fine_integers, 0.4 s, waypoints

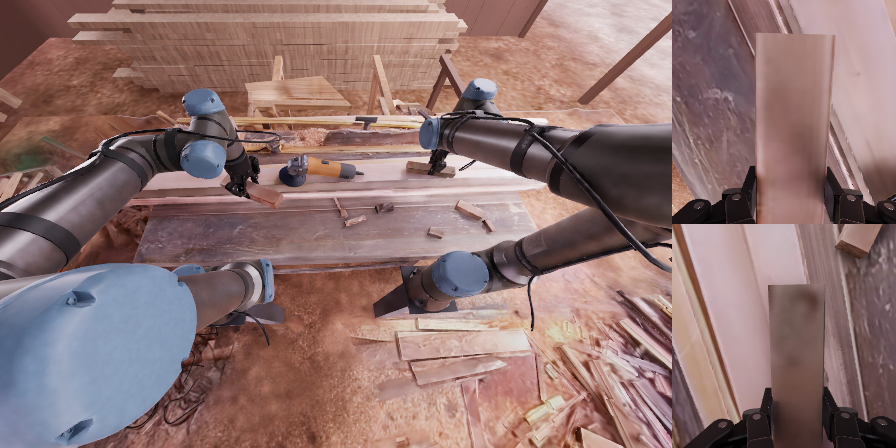R 438 -430 120, -1 0 -100, -98 20 1, 40. L 335 247 158, 0 -1 -100, 90 -44 0, 53. Camera -121 -6 762, 46 -4 -89, -6 -100 2
43822,-43009,11979,19831,-24303,-153,4034,33499,24697,15838,26607,16640,-89,5325

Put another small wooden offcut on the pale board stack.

39672,-49339,15197,23678,-20618,-40,52,42304,33796,15741,22872,21492,-102,1210
